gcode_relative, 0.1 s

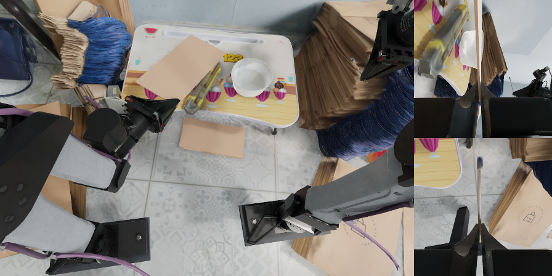R 288 -407 210, 20 -5 -98, -25 -97 0, 3. L 319 32 97, 79 -58 -18, 15 -10 98, 2. Camera 54 0 571, 31 -9 -95, -12 -99 5

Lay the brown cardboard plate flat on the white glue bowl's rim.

T1 G91 G1 X0.0 Y0.0 Z0.0 A0.0 B0.0 C0.0 S0.0
T2 G91 G1 X-2.8 Y-14.5 Z1.6 A-0.2 B-0.6 C0.7 S0.0
